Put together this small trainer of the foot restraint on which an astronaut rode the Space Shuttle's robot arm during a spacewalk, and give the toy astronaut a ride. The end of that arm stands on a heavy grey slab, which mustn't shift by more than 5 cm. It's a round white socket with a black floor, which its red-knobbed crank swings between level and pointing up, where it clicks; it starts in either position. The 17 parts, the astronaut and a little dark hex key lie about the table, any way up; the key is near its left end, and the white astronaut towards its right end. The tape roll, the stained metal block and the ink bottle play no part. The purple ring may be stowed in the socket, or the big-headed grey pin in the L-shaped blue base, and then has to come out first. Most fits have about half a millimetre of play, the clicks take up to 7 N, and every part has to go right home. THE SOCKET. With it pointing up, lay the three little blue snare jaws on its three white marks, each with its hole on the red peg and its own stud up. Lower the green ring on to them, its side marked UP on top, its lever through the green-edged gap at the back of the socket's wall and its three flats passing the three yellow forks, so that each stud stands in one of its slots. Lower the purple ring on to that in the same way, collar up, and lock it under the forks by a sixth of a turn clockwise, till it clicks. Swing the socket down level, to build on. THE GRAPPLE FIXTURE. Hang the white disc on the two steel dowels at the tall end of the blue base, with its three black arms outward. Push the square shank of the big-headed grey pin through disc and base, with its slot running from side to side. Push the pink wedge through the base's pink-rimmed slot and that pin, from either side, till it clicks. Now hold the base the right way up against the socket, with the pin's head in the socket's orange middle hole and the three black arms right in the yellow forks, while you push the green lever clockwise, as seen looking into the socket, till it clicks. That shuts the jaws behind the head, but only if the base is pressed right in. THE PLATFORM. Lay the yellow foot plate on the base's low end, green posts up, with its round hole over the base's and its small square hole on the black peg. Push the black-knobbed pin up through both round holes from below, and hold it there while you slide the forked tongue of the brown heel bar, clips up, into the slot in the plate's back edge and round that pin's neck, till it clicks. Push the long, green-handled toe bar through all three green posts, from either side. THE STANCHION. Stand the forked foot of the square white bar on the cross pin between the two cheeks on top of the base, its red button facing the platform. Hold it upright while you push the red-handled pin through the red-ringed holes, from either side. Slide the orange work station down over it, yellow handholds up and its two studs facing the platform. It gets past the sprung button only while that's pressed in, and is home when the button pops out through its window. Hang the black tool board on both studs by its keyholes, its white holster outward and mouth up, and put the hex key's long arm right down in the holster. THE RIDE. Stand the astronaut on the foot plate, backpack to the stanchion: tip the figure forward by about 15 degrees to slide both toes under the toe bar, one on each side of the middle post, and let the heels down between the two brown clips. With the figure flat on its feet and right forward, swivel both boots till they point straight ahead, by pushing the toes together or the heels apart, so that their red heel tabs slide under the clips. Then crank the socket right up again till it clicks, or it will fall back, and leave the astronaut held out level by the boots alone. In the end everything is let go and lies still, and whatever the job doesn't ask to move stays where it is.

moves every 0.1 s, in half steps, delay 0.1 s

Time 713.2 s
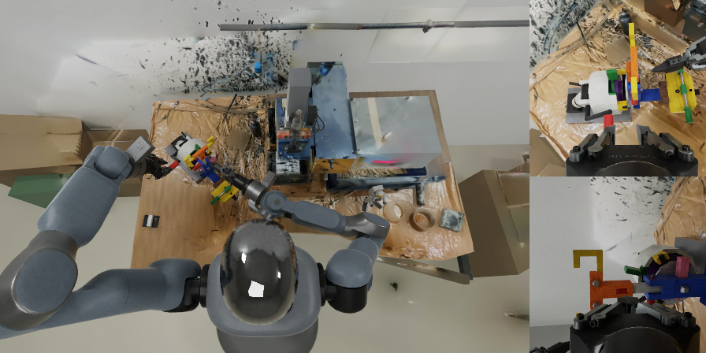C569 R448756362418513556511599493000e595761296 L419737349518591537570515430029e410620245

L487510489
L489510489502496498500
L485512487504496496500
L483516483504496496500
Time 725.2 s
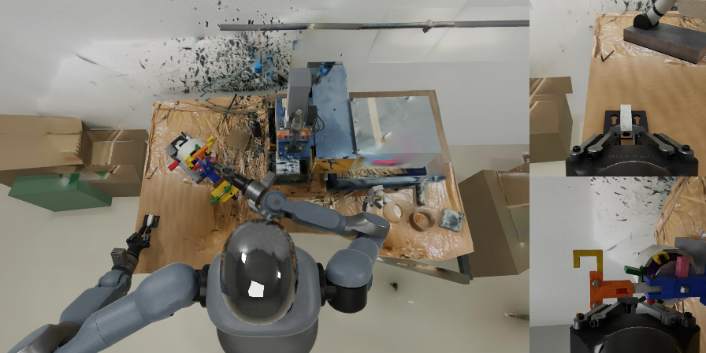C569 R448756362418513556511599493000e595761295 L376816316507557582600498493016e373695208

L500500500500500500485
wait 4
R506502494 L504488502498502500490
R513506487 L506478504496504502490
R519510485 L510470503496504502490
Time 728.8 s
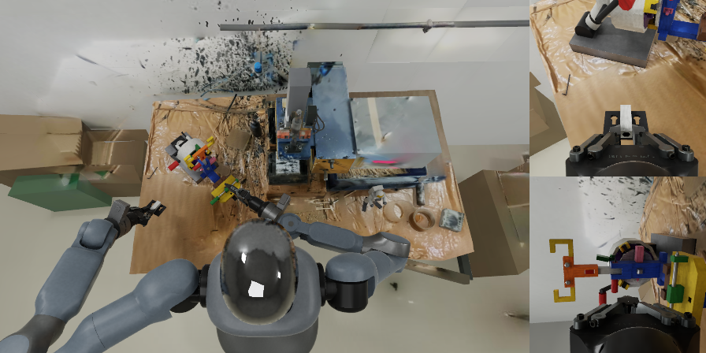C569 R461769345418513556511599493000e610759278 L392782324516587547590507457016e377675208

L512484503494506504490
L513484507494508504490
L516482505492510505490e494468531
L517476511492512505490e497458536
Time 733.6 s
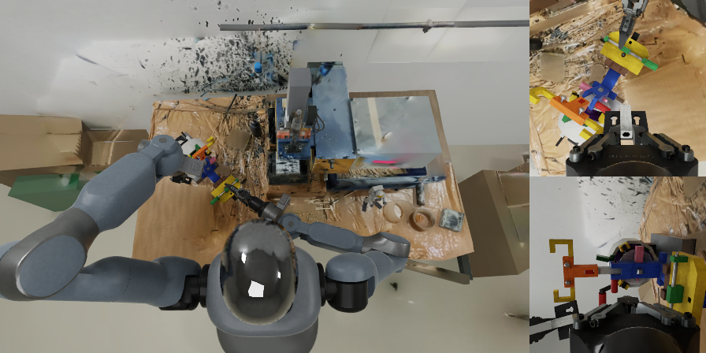C569 R461769345418513556511599493000e610759278 L434741345491597522476519405016e410620257

L523492514501518514490
L517494511501514510490
L517496511501512512490
L519496513501514514490
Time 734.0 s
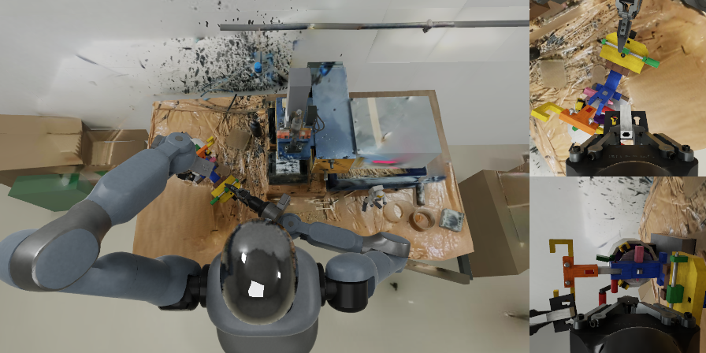C569 R461769345418513556511599493000e610759278 L438739347484596524463517409016e417617261

L523496516501518516490
L517496513501512512490
L519498513501512512490e510500523
L519498515501514514490e506502528
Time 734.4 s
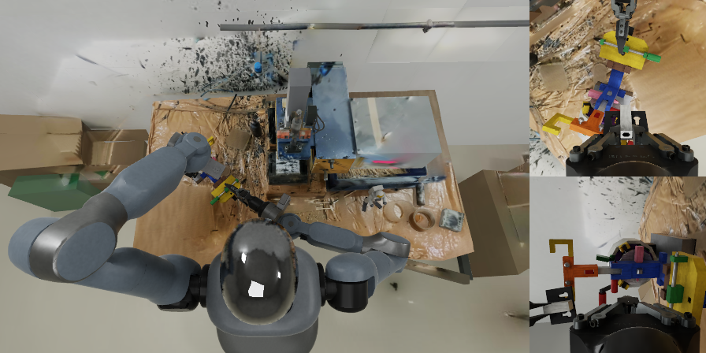C569 R461769345418513556511599493000e610759278 L441739350478594527453514413016e423616265

L523500514501514512490
L517498513501512512490
L515498513501512510490
L513500513501510510490e496508528
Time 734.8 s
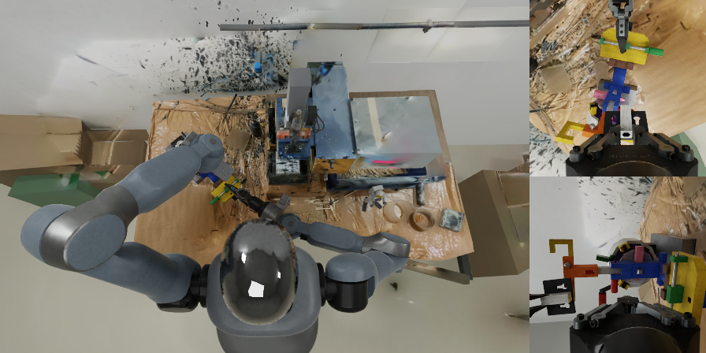C569 R461769345418513556511599493000e610759278 L445738353473591530444510418016e426616269

L513500513501510510490e488510531
L515502509499508508490
L511498509501508508490
L509498509501508508490e496508520
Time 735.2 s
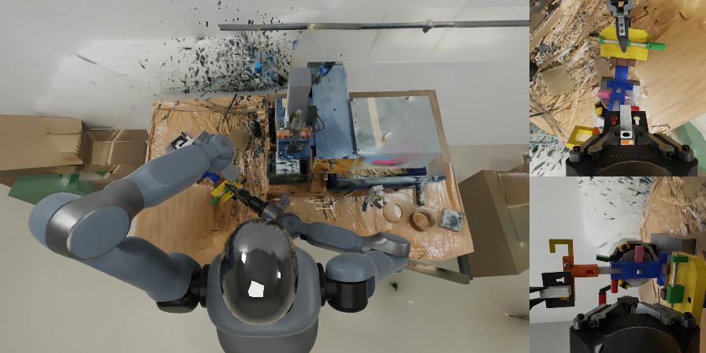C569 R461769345418513556511599493000e610759278 L448738355468589533437506422016e426617274

L506500506e480512522
L504502506500502502490
L501500510
L501500510500504504490
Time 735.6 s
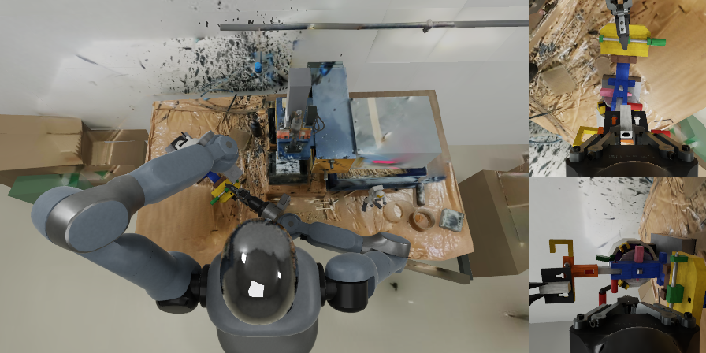C569 R461769345418513556511599493000e610759278 L448738357467588534435505424016e425618277

L501500510e485510517
L501500510500504504490e481512519
L501500508
L501500508500502504490
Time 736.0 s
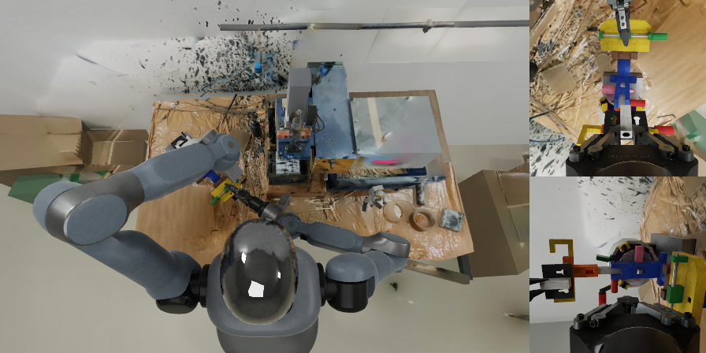C569 R461769345418513556511599493000e610759278 L448738358465587535433503426016e423619280

L499500510500504504490
L499500510500504504490e491508515
L499500510500504504490e487510515
L501502508
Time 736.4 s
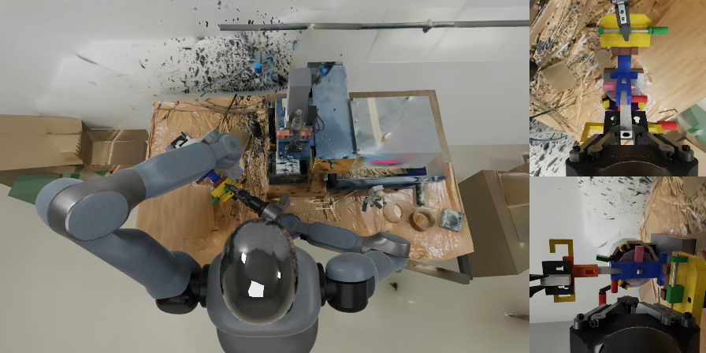C569 R461769345418513556511599493000e610759278 L448738361464586536431501428016e423620282

L500500506
hold
hold
hold
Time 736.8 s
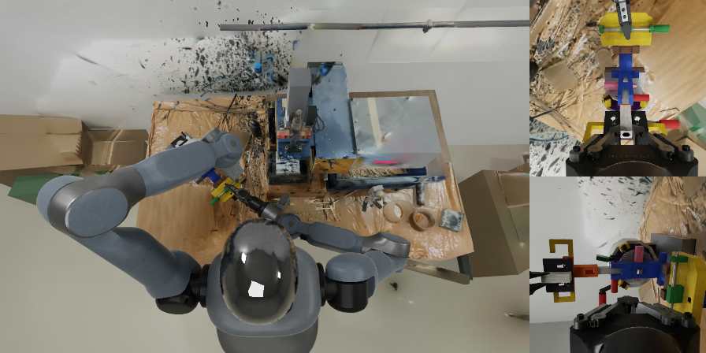C569 R461769345418513556511599493000e610759278 L448738361464586536430501428016e423620283

hold
L498502502500500504490
L496504504501500508490
L498502504
Le499504510
Le494504506
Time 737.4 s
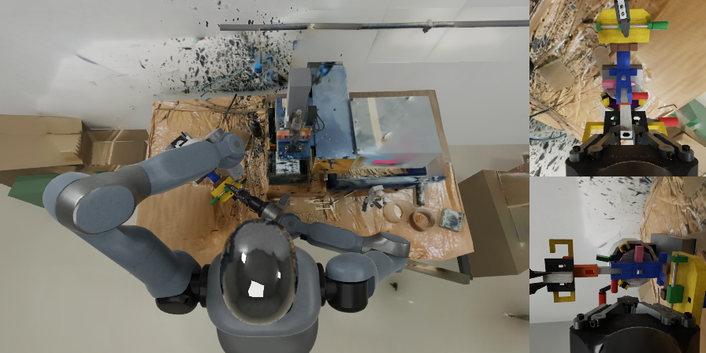C569 R461769345418513556511599493000e610759278 L448739362461585536430499428016e425620284

hold
L498500502
L496500504
L494500506
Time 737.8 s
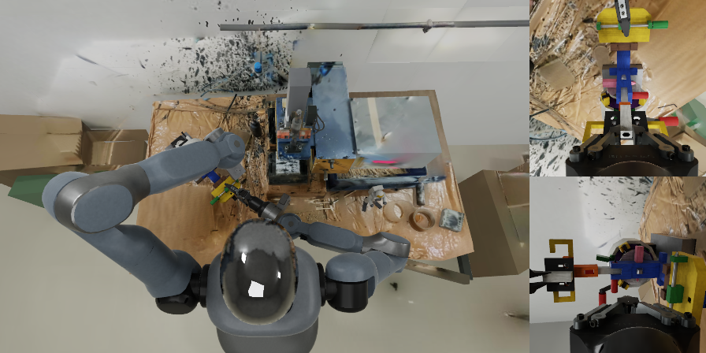C569 R461769345418513556511599493000e610759278 L448739362461584537430499428016e424621285

L494502506
L494502506e481512512
L492500507e479512512
L494502504
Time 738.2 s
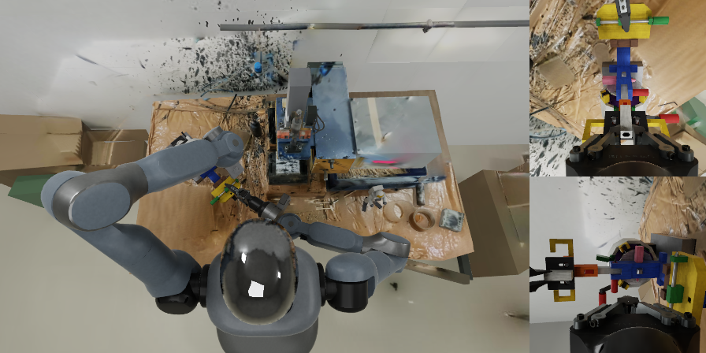C569 R461769345418513556511599493000e610759278 L446739363461584537430499428016e423622286

L494500506
L492502507
L494500504
L494500504
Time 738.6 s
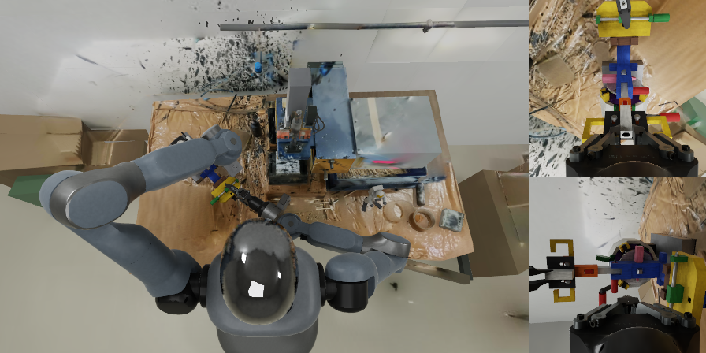C569 R461769345418513556511599493000e610759278 L445739364461584536431499428016e421623286

L494500504e487508507
L494500504e487510509
L496502502
L496500504
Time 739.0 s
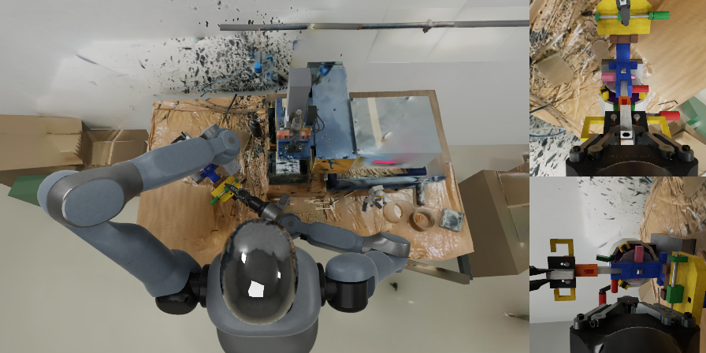C569 R461769345418513556511599493000e610759278 L444739365461584537430499428016e419624287

L496500504
L496502504
L494502504
L496502502
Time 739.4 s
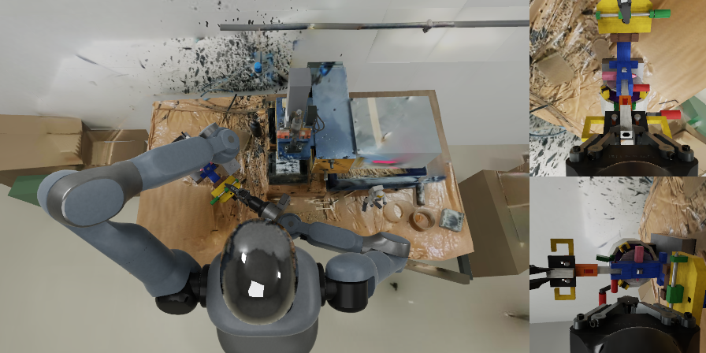C569 R461769345418513556511599493000e610759278 L444739366461584536430499428016e419624287

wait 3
L500500500
L502500500
L502500498
hold
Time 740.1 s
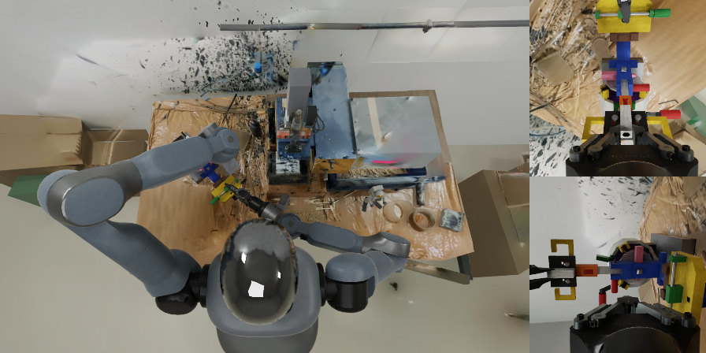C569 R461769345418513556511599493000e610759278 L444739366461584536431499428016e419624287

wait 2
L502502500
L500504500
L500508498
L500510498
L500512498
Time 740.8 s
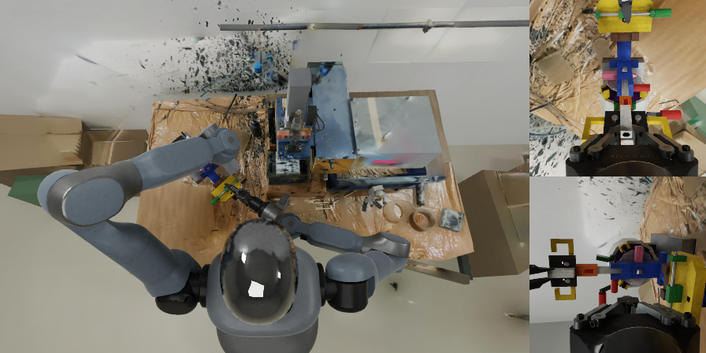C569 R461769345418513556511599493000e610759278 L444739366461584537431499428016e419624288

L500500500
L500500500500500500490
hold
hold
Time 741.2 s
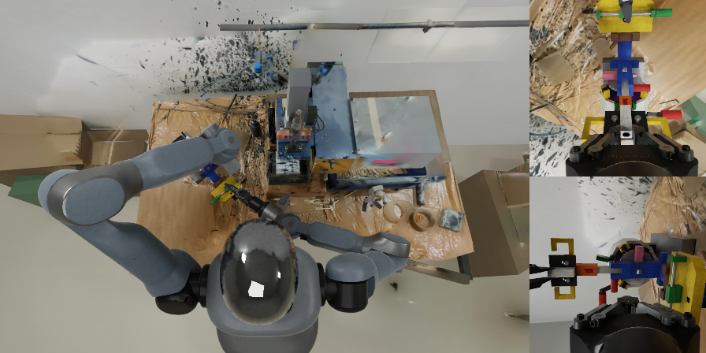C569 R461769345418513556511599493000e610759278 L444739366461584537431499428016e419624288

hold
L500498502
L502498502
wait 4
L496500500498500500490
L494500498496502498490
L492502499
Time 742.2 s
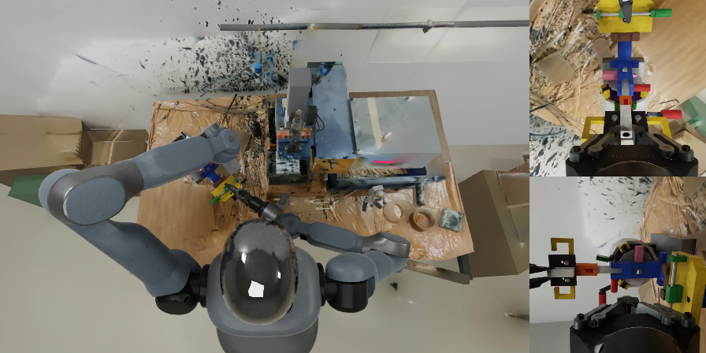C569 R461769345418513556511599493000e610759278 L444739366461585537430499428016e419624288

L494500500
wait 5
L500500500
L502500498
hold
hold
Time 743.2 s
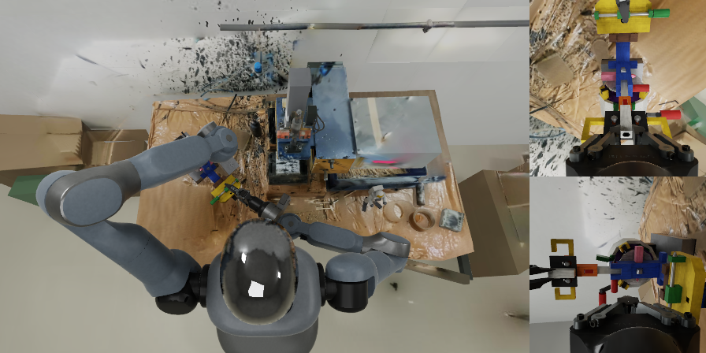C569 R461769345418513556511599493000e610759278 L443739366462585536430499429016e418624287

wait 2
L502502500
L502506500
L502508498
L500510498
L500512498
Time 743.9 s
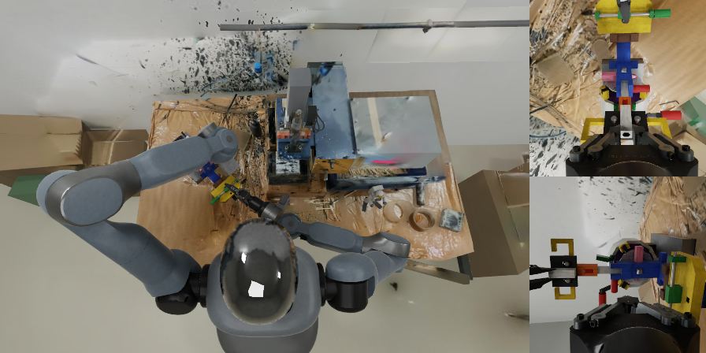C569 R461769345418513556511599493000e610759278 L444740366462585536430499428016e418624288

L500512498
L498510498
L498510498
L498510498
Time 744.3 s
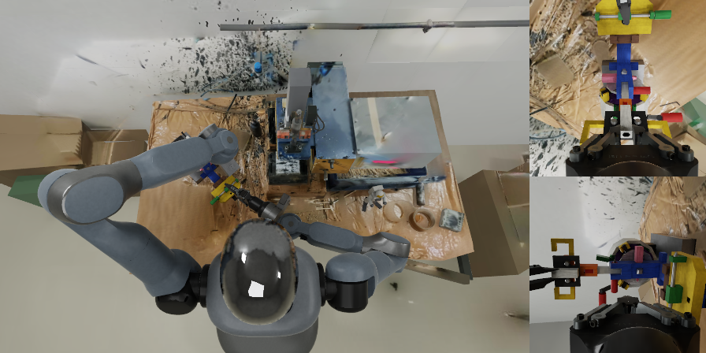C569 R461769345418513556511599493000e610759278 L444741366462585536430499429016e418625288

L498510498
L500510498
L500512498
L500500500
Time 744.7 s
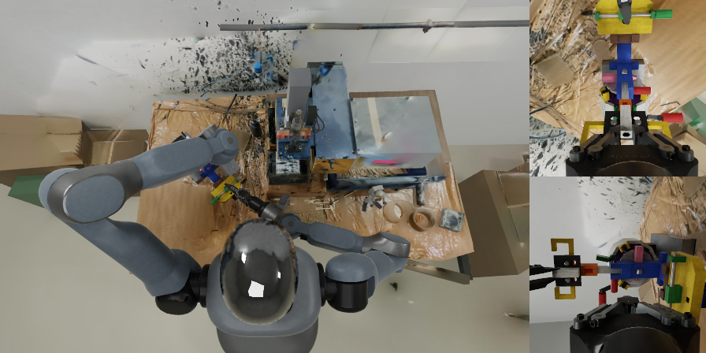C569 R461769345418513556511599493000e610759278 L444741366461585537430499428016e419625289

L500500500500500500490
hold
hold
hold
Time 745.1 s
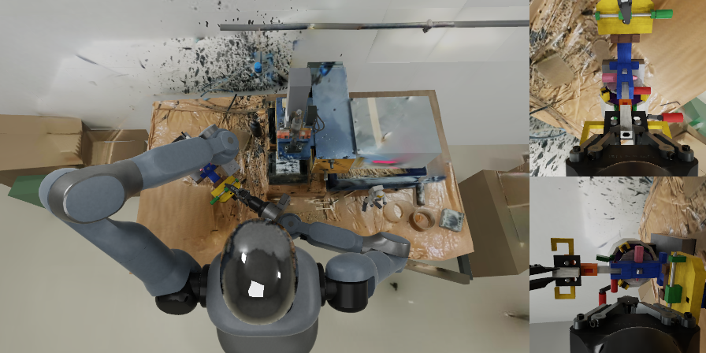C569 R461769345418513556511599493000e610759278 L444741366461585537430499428016e419625289

L500492502
L502482504
L500484504
L502490504
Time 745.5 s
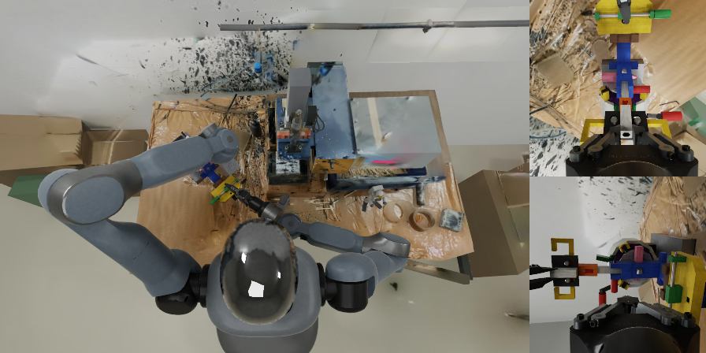C569 R461769345418513556511599493000e610759278 L444740366461585537430499429016e419624288

hold
hold
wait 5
L496500498498502500490
L492500499496504502490
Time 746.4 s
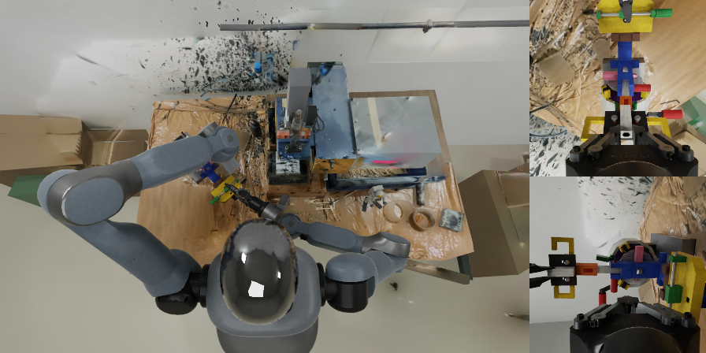C569 R461769345418513556511599493000e610759278 L444739367462585537430499429016e419624288

L492500499
L496500500
hold
hold
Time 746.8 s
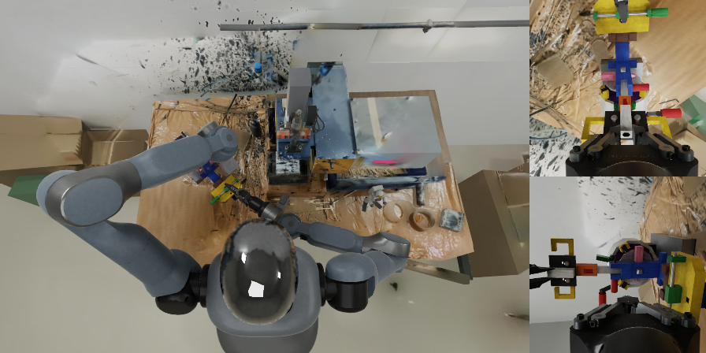C569 R461769345418513556511599493000e610759278 L443739366461585536429497430016e418624287

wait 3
L500504498
L502508496
L502508496
L502510496
L502510498
L502512498
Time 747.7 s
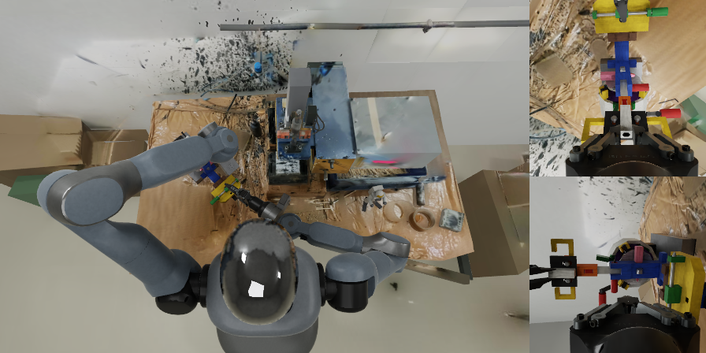C569 R461769345418513556511599493000e610759278 L443740366461585536429497429016e419624288

L502512498
L502512498
L502510498e490508507
L502510498e488508507
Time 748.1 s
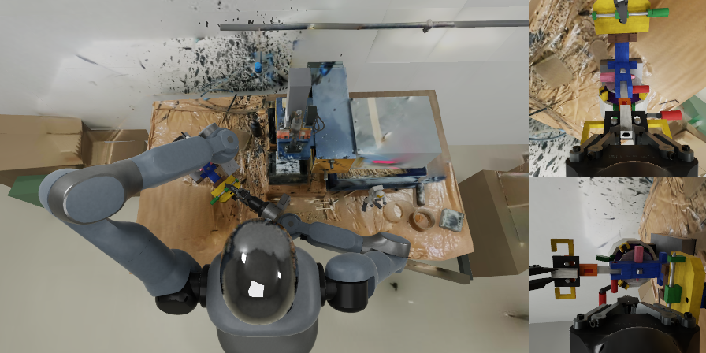C569 R461769345418513556511599493000e610759278 L443741366461585536429497430016e419625289

L502510496
L502510496
L502512496
L502512496
